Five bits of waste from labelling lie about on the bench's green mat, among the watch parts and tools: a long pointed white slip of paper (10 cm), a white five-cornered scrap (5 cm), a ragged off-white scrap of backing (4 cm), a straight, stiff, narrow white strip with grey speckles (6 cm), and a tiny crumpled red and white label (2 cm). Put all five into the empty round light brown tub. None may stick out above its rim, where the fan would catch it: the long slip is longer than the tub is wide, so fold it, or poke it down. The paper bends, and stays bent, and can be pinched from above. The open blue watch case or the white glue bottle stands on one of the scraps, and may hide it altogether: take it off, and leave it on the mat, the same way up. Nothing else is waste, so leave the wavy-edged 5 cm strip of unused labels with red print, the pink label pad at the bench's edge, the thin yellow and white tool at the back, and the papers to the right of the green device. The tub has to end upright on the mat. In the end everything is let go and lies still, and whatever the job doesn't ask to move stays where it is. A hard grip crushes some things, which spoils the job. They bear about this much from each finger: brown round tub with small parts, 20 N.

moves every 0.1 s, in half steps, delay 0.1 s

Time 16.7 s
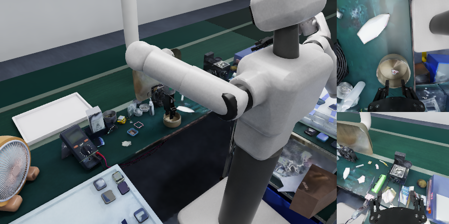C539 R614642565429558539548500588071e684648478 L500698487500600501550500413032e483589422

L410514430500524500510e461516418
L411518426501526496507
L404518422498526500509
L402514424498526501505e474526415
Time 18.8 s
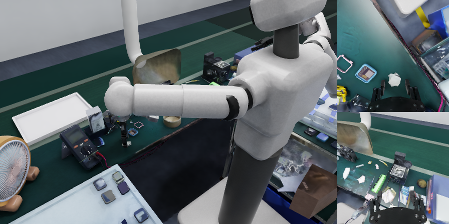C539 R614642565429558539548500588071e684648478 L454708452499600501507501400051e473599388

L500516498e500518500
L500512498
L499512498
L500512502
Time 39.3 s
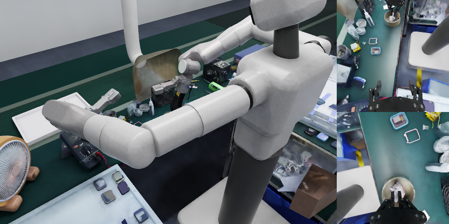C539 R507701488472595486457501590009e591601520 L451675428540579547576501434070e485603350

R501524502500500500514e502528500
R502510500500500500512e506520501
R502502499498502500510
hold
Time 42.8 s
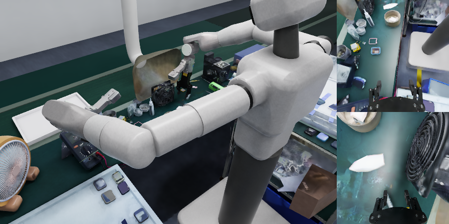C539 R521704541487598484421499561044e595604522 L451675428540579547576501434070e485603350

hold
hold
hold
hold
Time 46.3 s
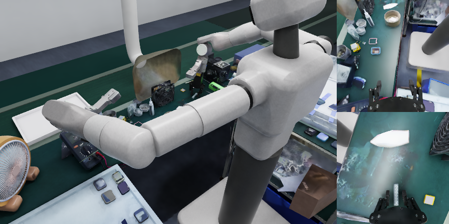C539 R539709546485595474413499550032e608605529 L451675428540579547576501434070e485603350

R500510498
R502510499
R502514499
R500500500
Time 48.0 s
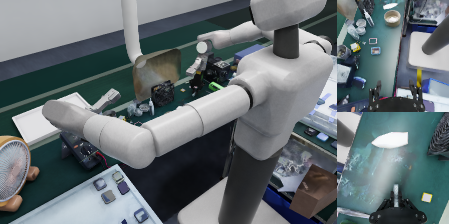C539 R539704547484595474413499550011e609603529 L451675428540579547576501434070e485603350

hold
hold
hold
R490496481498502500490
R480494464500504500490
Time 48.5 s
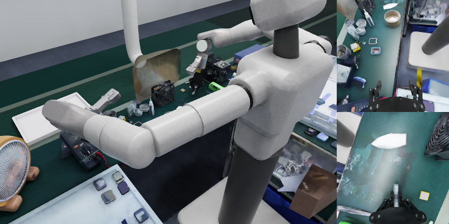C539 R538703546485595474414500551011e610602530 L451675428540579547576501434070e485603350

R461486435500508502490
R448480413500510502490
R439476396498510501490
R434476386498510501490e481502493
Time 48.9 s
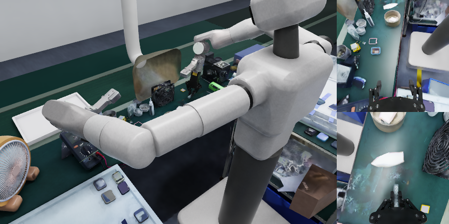C539 R530701530482595475419500558011e608600529 L451675428540579547576501434070e485603350

R433478382500508502490e474512489
R432480378498508501490
R436480379498506500490
R433480380500506500504
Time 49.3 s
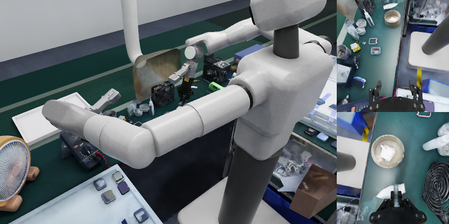C539 R516696509480595477423500564011e602601526 L451675428540579547576501434070e485603350

R442490393498504501490e455532472
R450500405498502501500e459540473
R468532436498506500490
R481556460498508500490
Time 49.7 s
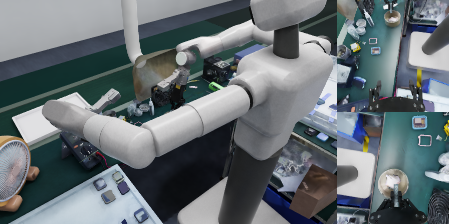C539 R506696491479595477426499567011e594606521 L451675428540579547576501434070e485603350

R496562484498508500504
R500552492498506500490
R501530496500504500518
R500512498500502500518e502518499
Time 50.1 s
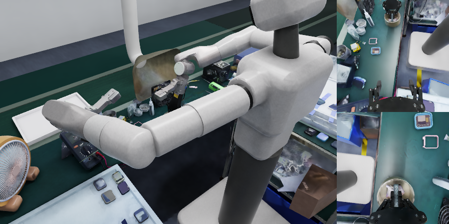C539 R506706490478595478429500571012e592612519 L451675428540579547576501434070e485603350

R500502498500500500515e504512499
hold
hold
hold
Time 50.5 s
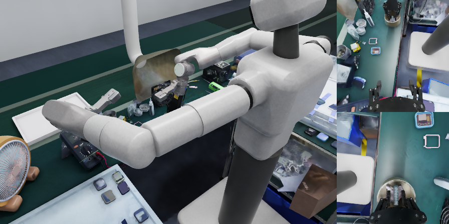C539 R506706489478595478429500571027e592614519 L451675428540579547576501434070e485603350

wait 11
R501484502
R501470502
R508458527502506499507
R517454548503512497507
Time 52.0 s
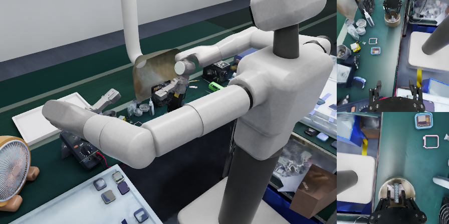C539 R507702490479595478430501571029e594611521 L451675428540579547576501434070e485603350

R526462577505518495515
R532472593508522494512
R539498600508524492514e538500522
R539518600506524491509e535514515
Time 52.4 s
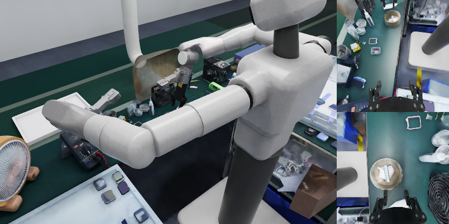C539 R513696507481597486440500580046e600608524 L451675428540579547576501434070e485603350

R536536585504524493511
R531540574504522493507
R520532550503514495500
R516524537503510495500
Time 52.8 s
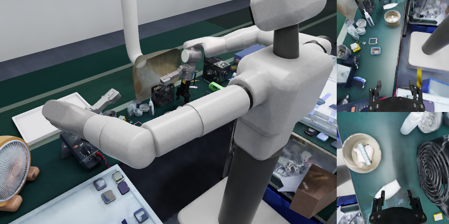C539 R519703522484598491452500588056e604611526 L451675428540579547576501434070e485603350

R508514518
R502506507
hold
hold
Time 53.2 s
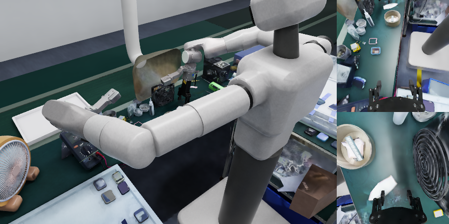C539 R520705524485599492454500589056e604612526 L451675428540579547576501434070e485603350

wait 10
R501500496500508500500
R504500493500516502500
R506500485498528501500
R508500484498536500500
R508502477498538501500
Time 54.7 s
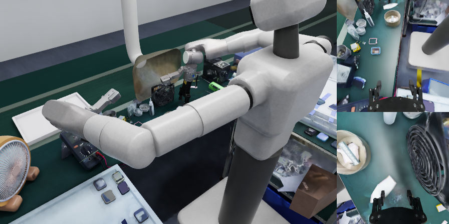C539 R521704523484599497472498596056e607616526 L451675428540579547576501434070e485603350

R508504475496540501500
R512506476496540501500
R511500488502542499500
R511498488502544499500
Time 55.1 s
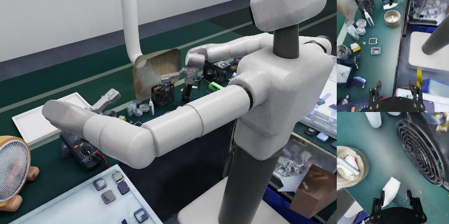C539 R522705520482598501499499600056e609622526 L451675428540579547576501434070e485603350

R511500480498548500500
R512504476498546501500e505498503
R513504481498542500500e500482508
R509496496502528499500
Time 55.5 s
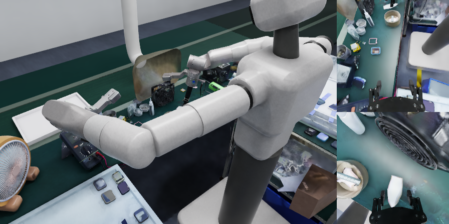C539 R524705516484599505530500595056e611624525 L451675428540579547576501434070e485603350

R500494498502520500500
R501498496500510500500
hold
hold
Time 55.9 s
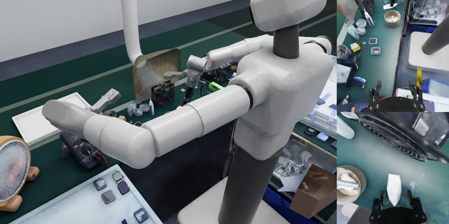C539 R525705516484598507539499592056e611623525 L451675428540579547576501434070e485603350

hold
R501504496
R501506496
R501508496
R499508496500502502500
R501508496
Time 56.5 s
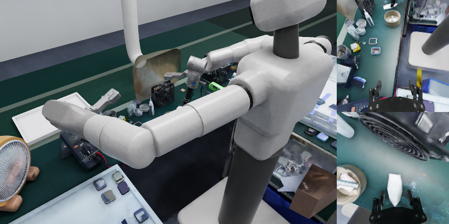C539 R525706515484598507539499592056e611624525 L451675428540579547576501434070e485603350

R501508496
R502508499e498494501
R500508500e496494501
R499506504
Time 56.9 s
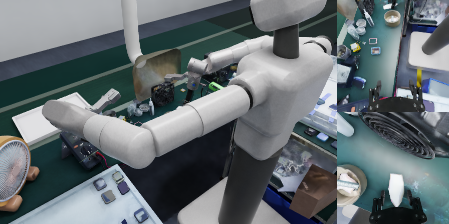C539 R525708514484598507539500592056e611624525 L451675428540579547576501434070e485603350

R497506503
R500508500
R500510500
R500506500
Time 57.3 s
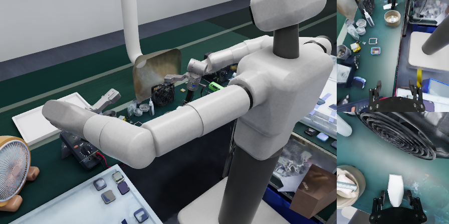C539 R525709515484598507539500592056e610624525 L451675428540579547576501434070e485603350

R500506500
R500508500
R500510500
R500510500
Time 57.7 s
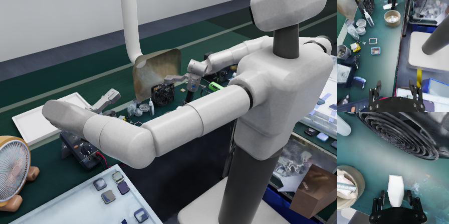C539 R525710515483598507539500592056e610624525 L451675428540579547576501434070e485603350

R500500500
R500500500
hold
hold
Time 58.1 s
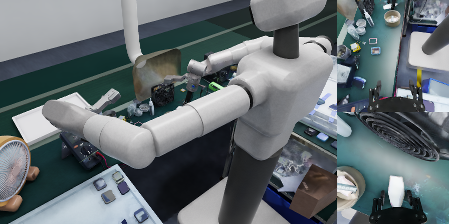C539 R524710515483598507539500592056e610624525 L451675428540579547576501434070e485603350

R500500502500500500478
R501500502500500500478
R501502502500500500484
hold
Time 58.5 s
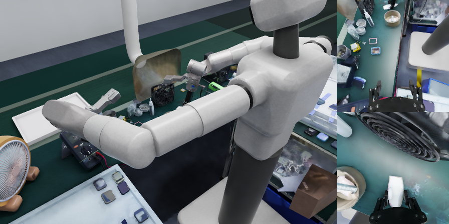C539 R524710515483598507539500592037e610624525 L451675428540579547576501434070e485603350

hold
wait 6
R500482500
R500464498500498500500
R480436481501490502500
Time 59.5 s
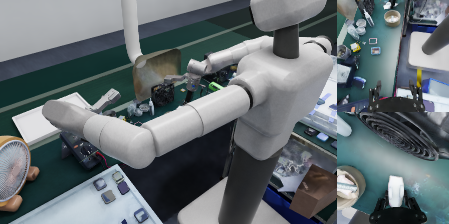C539 R525707514484599507539500592035e609623525 L451675428540579547576501434070e485603350

R464420462501484504500
R440420434501478504500
R429428420503474505500
R425454413501470504500
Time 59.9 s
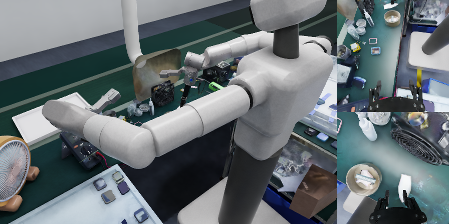C539 R516694504482598505526500596035e603618524 L451675428540579547576501434070e485603350

R430478417501468504500e431478464
R448496435501476504500e448482470
R466500456501484502500
R482500481500492500500
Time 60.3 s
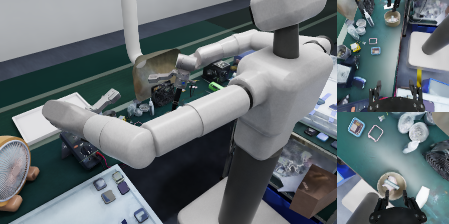C539 R506692492479598502510500600035e593615519 L451675428540579547576501434070e485603350

R492498490
R497496497
R497496497
R497496497
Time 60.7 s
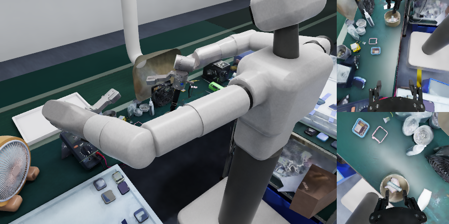C539 R505692491480598502508500600035e591615518 L451675428540579547576501434070e485603350

R497496495
R499496498
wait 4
R510506511500506498500
R521510524501510496500
R538520547500516494511
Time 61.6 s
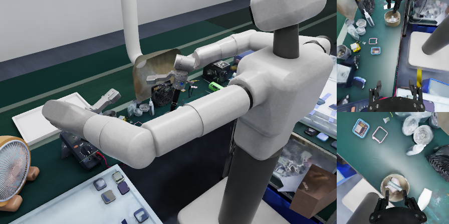C539 R507693492481598502512500599035e593615519 L451675428540579547576501434070e485603350

R549526560498522491511
R562536575499530487520
R568542581498532485514
R562544573497528487508
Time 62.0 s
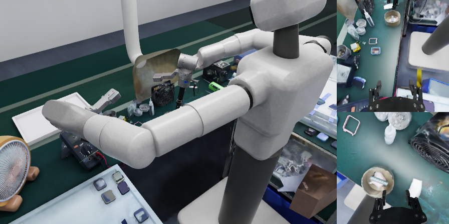C539 R517698504489599503529501596055e599615522 L451675428540579547576501434070e485603350

R553540567499526489500
R540532545498518491500
R529524534498512493500
R515512516499506498500
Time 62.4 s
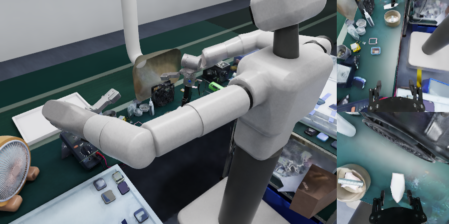C539 R525704514495600503541500591057e603617525 L451675428540579547576501434070e485603350

R507506506
R504504501
R502504500
hold
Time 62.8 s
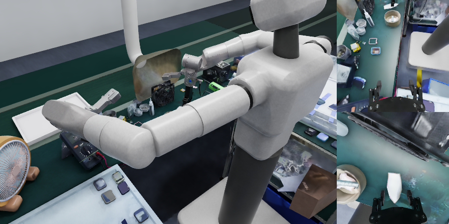C539 R526705515495600503543500591057e604617525 L451675428540579547576501434070e485603350

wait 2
R500504498
R500506498
R501508496
R501508496
R501508496499502498500
R501508496
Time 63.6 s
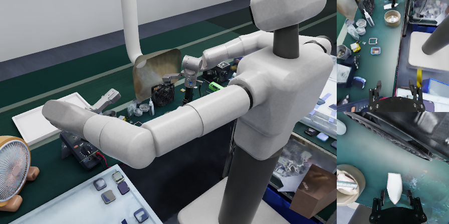C539 R526707514495600502543500590057e604618524 L451675428540579547576501434070e485603350

R499508498
R500508498
R500508500
R500508500
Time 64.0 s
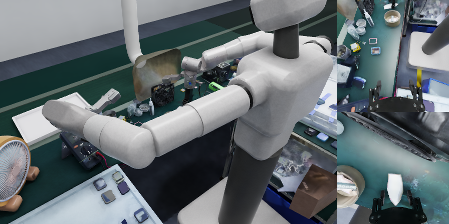C539 R526708514496600502543500590057e603619524 L451675428540579547576501434070e485603350

R500508498
R500510498
R499508498
R500508498
